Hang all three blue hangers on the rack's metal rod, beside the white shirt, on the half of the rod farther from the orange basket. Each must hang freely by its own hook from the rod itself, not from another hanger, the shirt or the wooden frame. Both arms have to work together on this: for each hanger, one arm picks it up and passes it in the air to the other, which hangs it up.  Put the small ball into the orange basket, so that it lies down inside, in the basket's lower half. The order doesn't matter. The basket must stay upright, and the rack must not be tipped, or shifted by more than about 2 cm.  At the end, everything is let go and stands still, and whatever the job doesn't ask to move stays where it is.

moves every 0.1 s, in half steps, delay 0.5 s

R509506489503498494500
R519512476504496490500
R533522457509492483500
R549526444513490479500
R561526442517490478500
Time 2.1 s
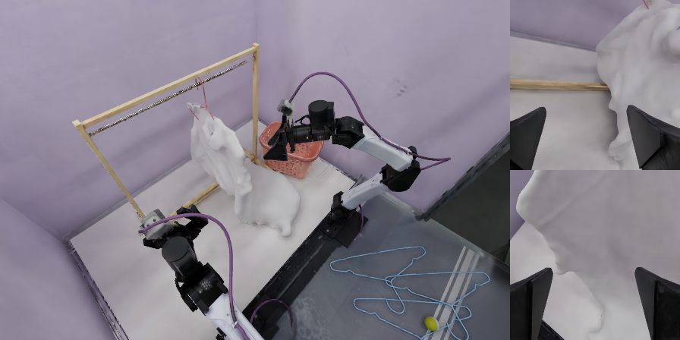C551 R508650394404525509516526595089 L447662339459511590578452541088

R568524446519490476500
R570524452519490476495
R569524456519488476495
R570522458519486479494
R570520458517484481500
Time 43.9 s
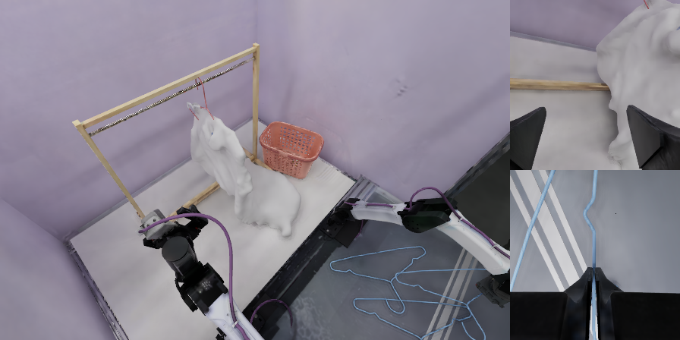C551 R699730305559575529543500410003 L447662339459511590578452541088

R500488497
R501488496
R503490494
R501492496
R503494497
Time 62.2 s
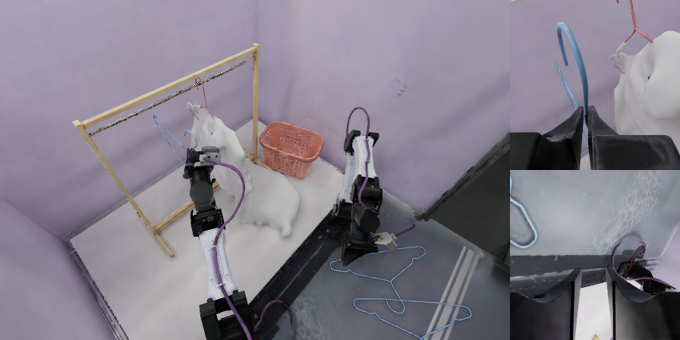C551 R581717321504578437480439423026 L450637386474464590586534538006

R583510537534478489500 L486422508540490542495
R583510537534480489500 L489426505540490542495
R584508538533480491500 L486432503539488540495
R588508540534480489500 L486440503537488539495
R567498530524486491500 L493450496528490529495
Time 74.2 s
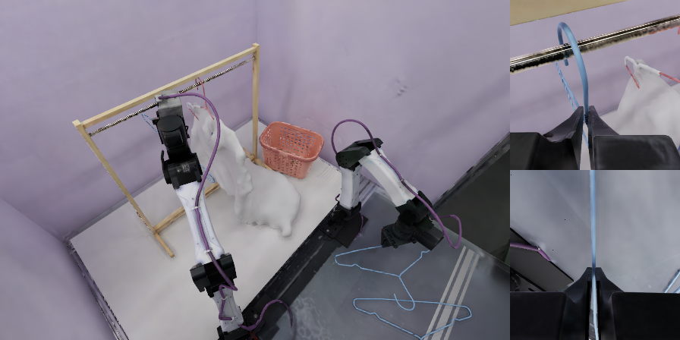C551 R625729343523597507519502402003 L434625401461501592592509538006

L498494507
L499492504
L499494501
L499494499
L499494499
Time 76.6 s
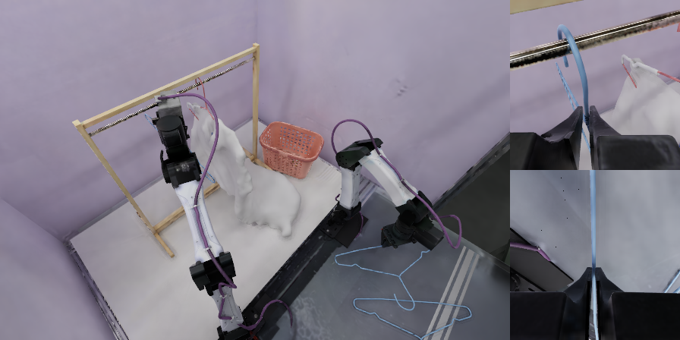C551 R625729343523597507518502402003 L434625402464501593593507536018

R418520449465530506498 L524480447
R419518445465530506498 L534474423
R419516442463532508498 L541468405
R416514442463532508498 L540472412
R416512442463534508498 L531484426496500499500
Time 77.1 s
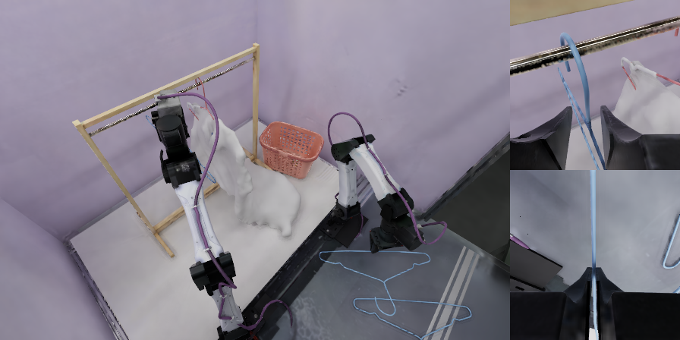C551 R613728337525596489501488401003 L434624402464500593593507536031

R413508442462534506498 L530508436492502494500
R413504442462534506498 L531536440482504490500
R412502443463534508498 L535558436476506484505
R412498443462532509498 L541556430476508484505
R409496446462532509498 L545558426476510481505
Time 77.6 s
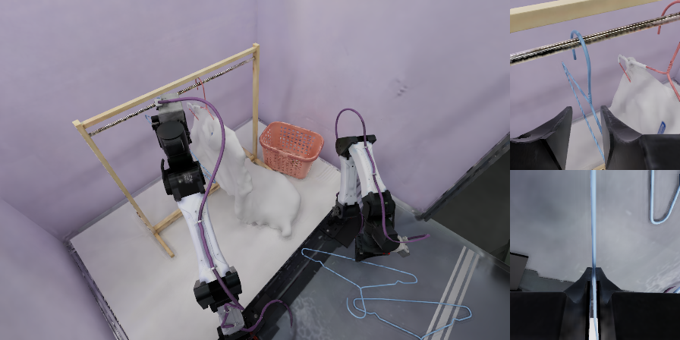C551 R596731328516592466477470408003 L439617389464497593593507536031

R406498451463532508498 L547562427476512481500
R405496453463532508498 L542566429475512480500
R408492453462530506498 L541576433472512480500
R410486453460528505498 L539580434472510480500
R412480454457528505498 L542582434471510478500
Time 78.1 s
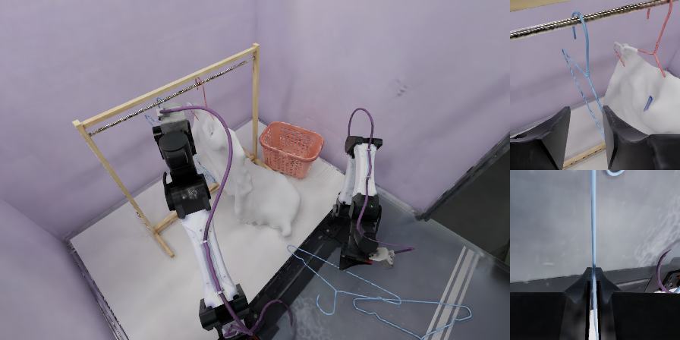C551 R580732320503585447457454423003 L445619378465504594594506535035

R410474456455526502498 L544580433471510478500
R412470457452526502498 L542578432474510478500
R410464461452524502498 L542580432474510478506
R414460463450522503498 L544584433472510477506
R414454466449520505498 L547580433472510477506
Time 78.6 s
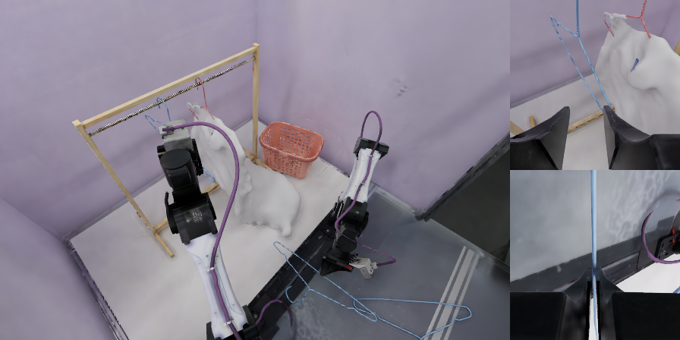C551 R561732314487576436443441443003 L452626364471515594596501530036

R414448469449520505498 L548580437472510477500
R416444473449518507498 L549584436472510477500
R417438477449516510498 L548584434472508477500
R417428480449516513498 L548584434474508475500
R415422484449514516498 L548582434474508475500
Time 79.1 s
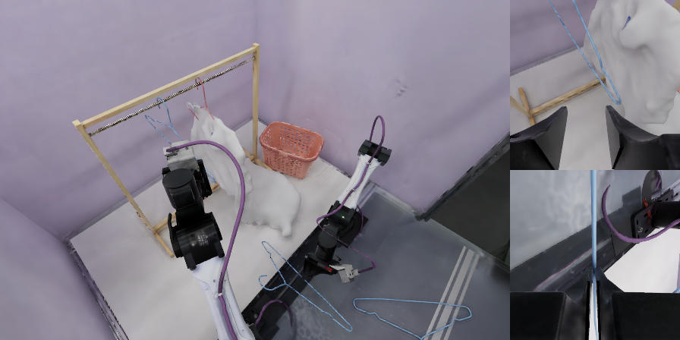C551 R543728309473562426435432467003 L459634352476528593596495526042

R414414488450514517498 L548582434474506473500
R413408490450514520498 L548582434474506473500
R411398494451514525498 L548582434475506471500
R410390495451514527498 L549582433475506471500
R436402495460508525498 L541566453479506476500
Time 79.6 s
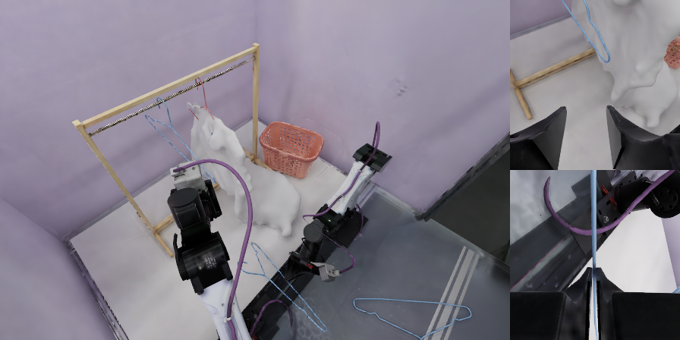C551 R527724307462545419432427492003 L466643340483539591597489523043

R443406499463508525498 L540560458479506476500
R452414502466508525498 L538556461481504477500
R448418506468508525498 L535560461481504477500
R457428508474508522498 L528554468483502480500
R465430506476506521498 L527546471485502481500
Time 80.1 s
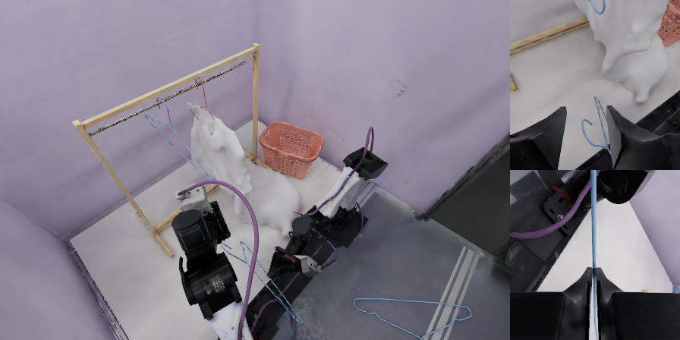C551 R512717308450528418436425514003 L473653328488548587595481523043

R472430505476504521498 L527540476488504481500
R470434506478504521498 L526542478486504483500
R473440509480504519498 L523540478486504483500
R476440509481504518498 L523538478488504484500
R479440507481504518498 L522536479488502484500
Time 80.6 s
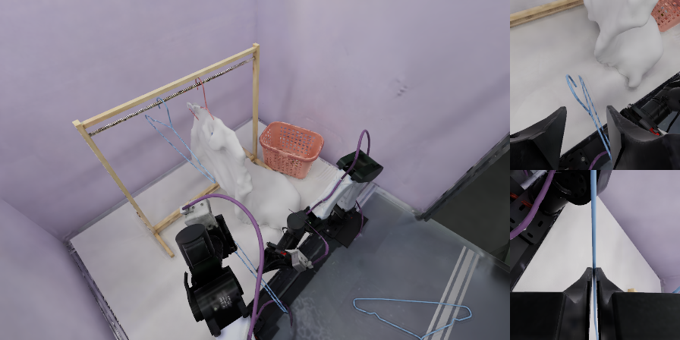C551 R503711309444516419441423526003 L478658322492552585594475524043

R479442507481504518498 L523536481488504484500
R479444507481504518498 L523536481488504484500
R483448508484504515498 L520532486489504486500
R487450507487502515498 L516530488490504487500
R490452504487502515498 L516526490492504489500
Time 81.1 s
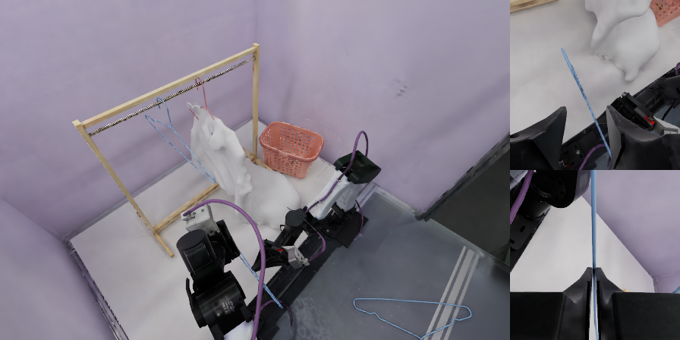C551 R499707311441509420445423532003 L480660319494554584593472525043

R493454504487502515498 L514524492492504489500
R493454504488500514498 L514524492490504490500
R493458504488500514498 L513524493490504490500
R493462504490500513498 L511522495492504491500
R496468501493500510498 L507516496494502494500
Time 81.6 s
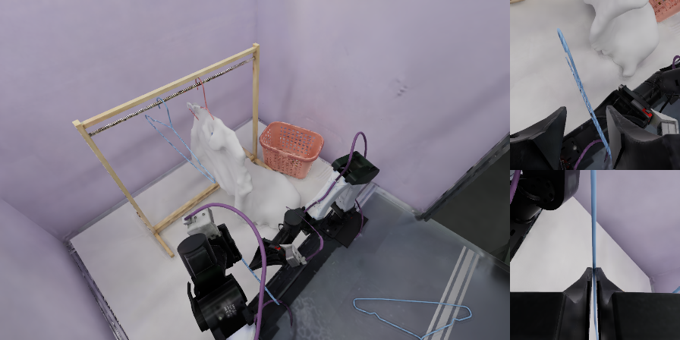C551 R497706311440506420447423535003 L481662317496555583592470525043

R499478499496500507498 L506508497
R501490499
hold
hold
hold
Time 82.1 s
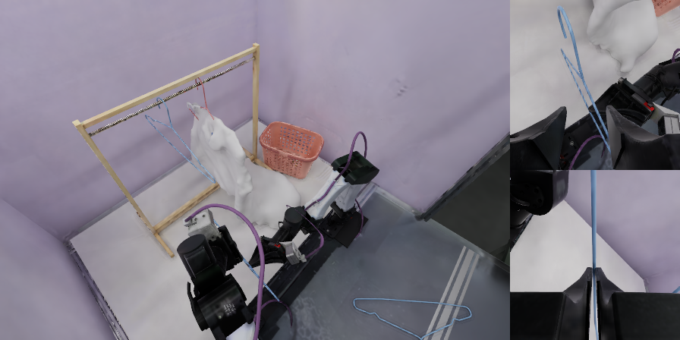C551 R496702312439500421451422538003 L483664316499558582591467525043

R503504500
R503504500
R501504501
R501504501
hold
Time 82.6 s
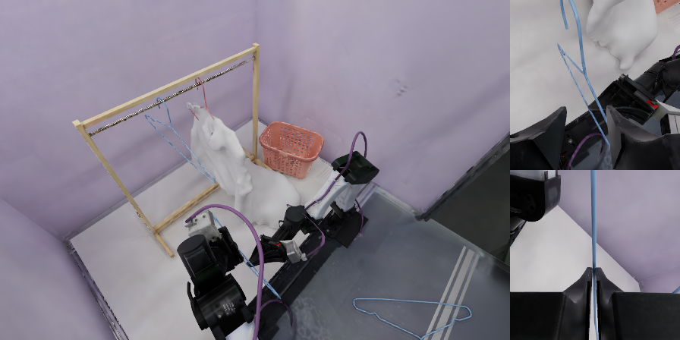C551 R496699312439497421453421540003 L483665316499558581591466525043

R503504500 L496498501
L496498501
hold
R501504501
R501504501
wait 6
L498512516501498499500
L495526530501498496500
L494538542503496494500
L491540548506492494500
L489530549509492497500
L489520546510492499500
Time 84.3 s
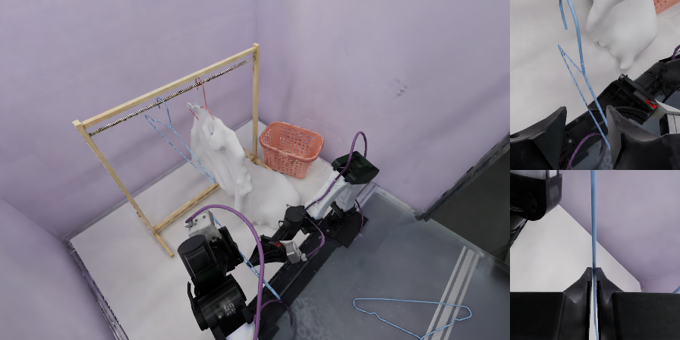C551 R496700312439498421452422539003 L483665316499558581591466525043

L489512541510492499500
L491510537508492500500
L492510532507494499500
L494508528506496500500
L494508525
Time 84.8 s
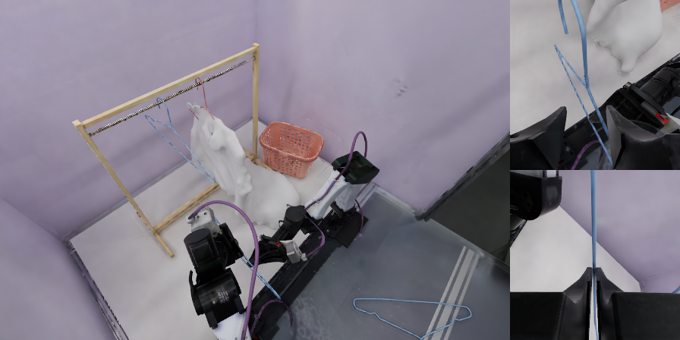C551 R496700312439497421452421539003 L483673322501560580590464526043

L497506520
L498510518
L498510518
L498512518
L500510514500498497491
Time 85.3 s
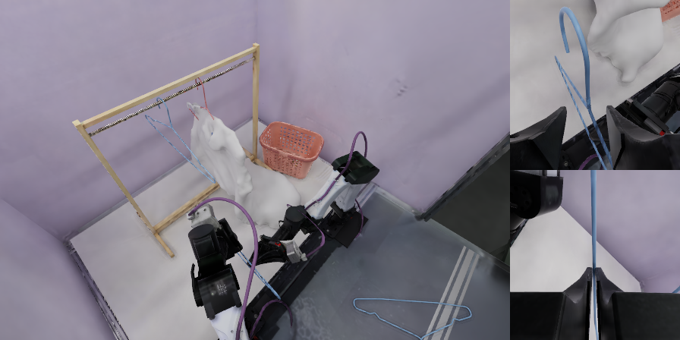C551 R496700312439498421452422539003 L481676328499558582589463527043

L500506511501498499491
L500504506501498499493
L501504504
L500504503
L500504503
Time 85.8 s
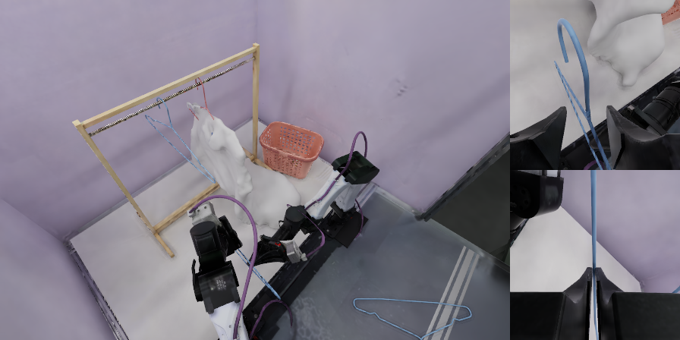C551 R496700312439498421452422539003 L481677330499557582589463527043

L501502501501500499465
L501500501501500499465
L503498500501500499477
L501498501500500500495
L501498499500500500495
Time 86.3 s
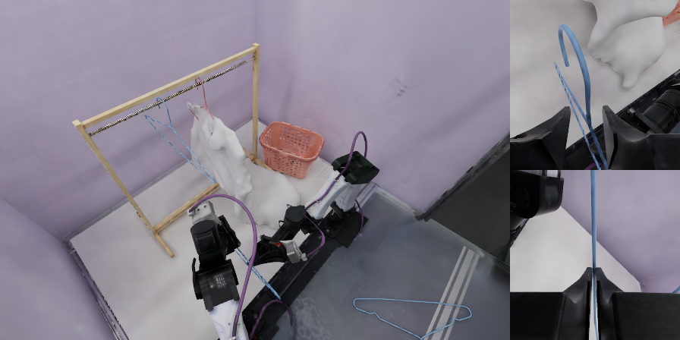C551 R496700312439498421452422539003 L481678332498557582589463527035

L500498500500500500495
hold
hold
hold
hold
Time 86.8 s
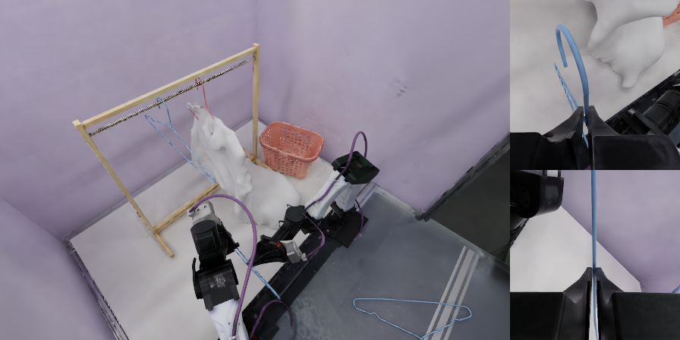C551 R496700312439498421452421539003 L481678332498557582589463528006

hold
hold
R500498500500500500524
R500498500500500500524
R500498500500500500521
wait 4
R501502504
R505502509
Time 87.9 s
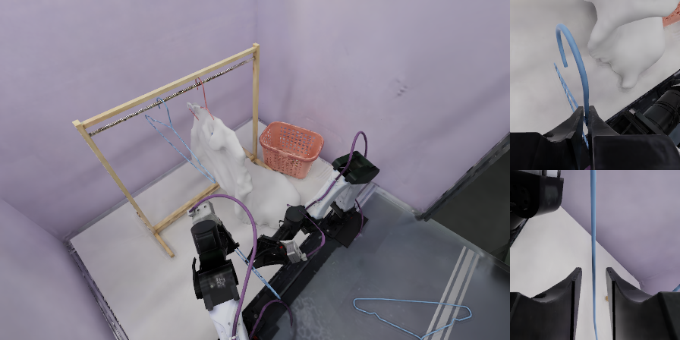C551 R496700312439497421452421539026 L481678332498557582588463528006

R518504522
R530508535
R539510538
R540508533501496499500
R556514512510490496500 L494492508506500506495
R572524494517486492500 L487490515510500510495
R583538476524482488500 L473480529518498519495
R588552462529480486500 L461472543526496527495
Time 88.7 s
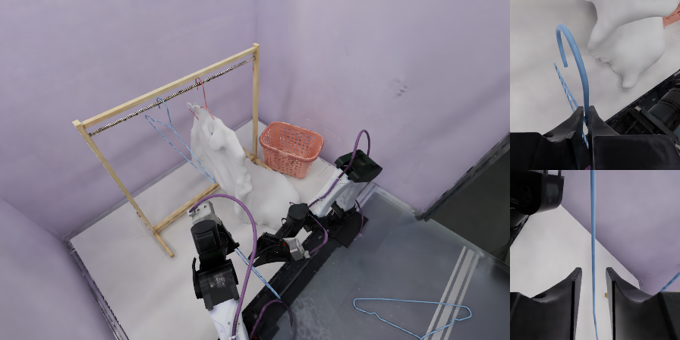C551 R499700315438497421453421540026 L481678332498557582588463528006

R586568456533478482500 L449466551530494535495
R584580461539480480500 L445468556532494539495
R580580468541484480500 L442464555532492539495
R581576472541484482500 L442458555533492540495
R581574475543484484500 L441452557533492540495
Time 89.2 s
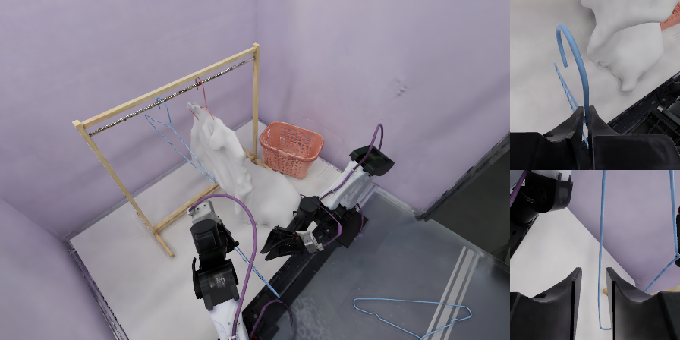C551 R508697318441498419453419536026 L480677333498555583589463527006

R581572478543484484500 L440450555532492542495
R581566480544484485500 L438448557532492542495
R581554480543484487500 L437446555532490542495
R580542482540482489500 L438442554533490543495
R578532480538482491500 L440438553533488543495
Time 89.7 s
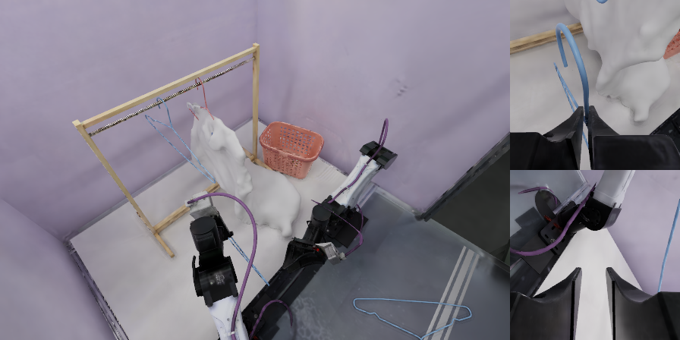C551 R526702309456515412445417514026 L474670341489538592594474522006

R580532485541482491500 L441438551533488543495
R581530486541482491500 L441434548533488543495
R582528487541480491500 L440430547534488545495
R584532492541480491500 L440430547533486546495
R585534493544480491500 L444432546533486546495
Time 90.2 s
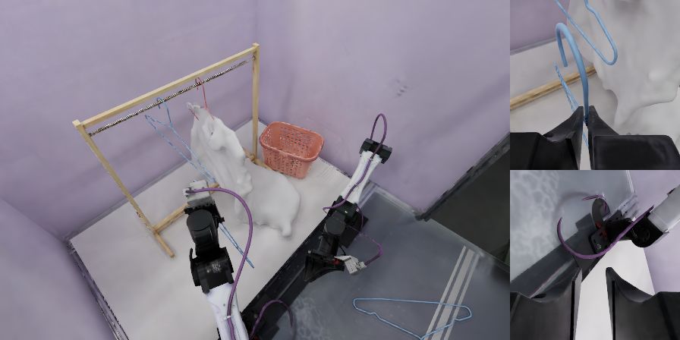C551 R544713304471537412439421487026 L465661352481519596597489521006

R586538495547480491500 L445430544533486546495
R586536497548482492500 L447426540534486545495
R585534499548484492500 L447422537534486545495
R586532503547484494500 L451420533536486543495
R588532505548484495500 L456410532537486545495
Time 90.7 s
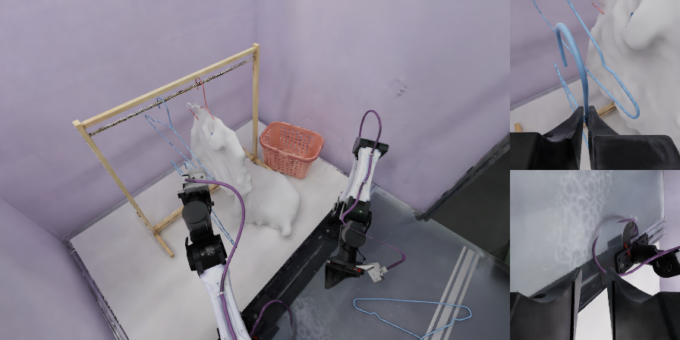C551 R562715299486555418441429462026 L456652363476499597597506524006

R588532507548486498500 L460402528542488546495
R586530509550486500500 L461400526542488546495
R586530512548486501500 L461406520543488545495
R583530514548486504500 L464410518542486543495
R585532516547486505500 L469414511542488543495
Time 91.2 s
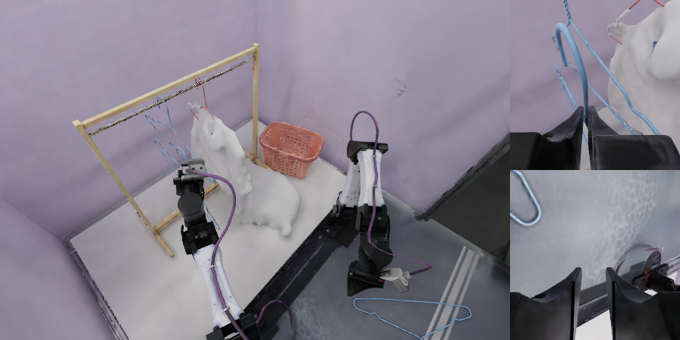C551 R582720297502574433449443435026 L446646375474480594592524531006

R585532516547486508500 L470414506542488543495
R583532517546486511500 L472418499542486543495
R583528517545486512500 L473422495543486542495
R583526520544486514500 L476428492542486540495
R582526521542486515500 L478432488540486539495
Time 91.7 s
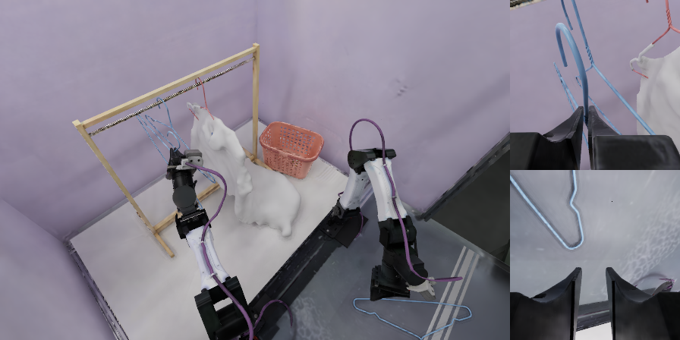C551 R601723296511588453461461417026 L438636384476458587584536541006

R579526524541484516500 L476436484540484539495
R577526526539484518500 L475440483539484538495
R548522526531490515500 L483454480529488527495
R542522529528492515500 L483462483524488525495
R533522529527492513500 L485466481521488522495
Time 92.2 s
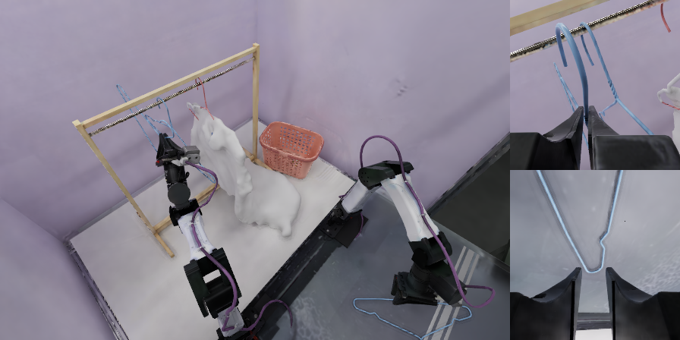C551 R619726295512596474474478406026 L431626390484436575574543552006

R539520523525492515500 L482464487521488522495
R535522522522492512500 L480480491515490516495
R525528526521494513500 L479488495511490512495
R514528526520496512500 L480490497508492509495
R512526521518498510500 L480486497508492509495
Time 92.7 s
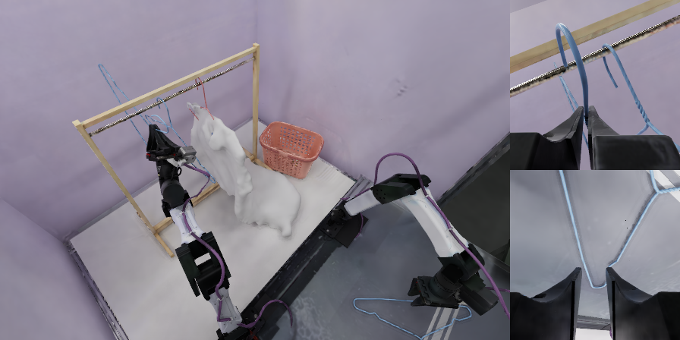C551 R633729296508599488486490402026 L427618390493421561563544564006

R515526519517498509500 L479488498507492507495
R515526519515498510500 L479492501506492506495
R515524519515498510500 L476496504504492504495
R514524520515498510500 L477498505503492503495
R511524520514498509500 L477498505501492501495
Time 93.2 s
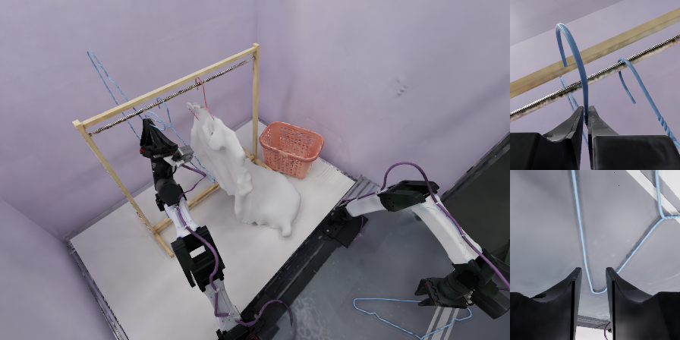C551 R640731296506600494492495400026 L425613389500415552556543570006

R505522520514498509500 L479502504500492500495
R501518518513500507500 L482504504499492499495
R500516517513500507500 L482508504497494497495
R498516516513500507500 L483510505496494496495
R497516517513500507500 L483510505496494496495
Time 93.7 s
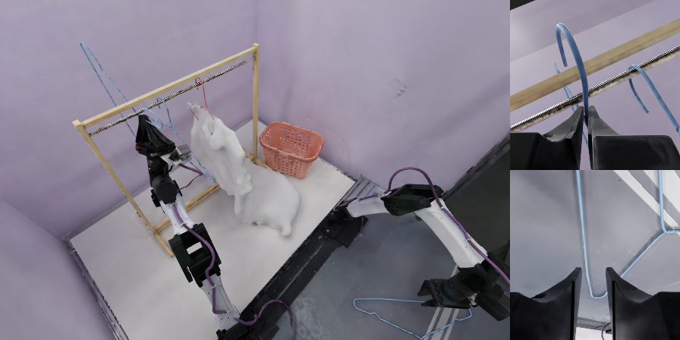C551 R643733297504600497495497400026 L423609388504412547553542574006

R497516517513500507500 L481510507496494496495
R497514517510500507500 L483510505497494494495
R498508513508500506500 L484510507497496494495
R500502508 L487508507497498494495
L489506505
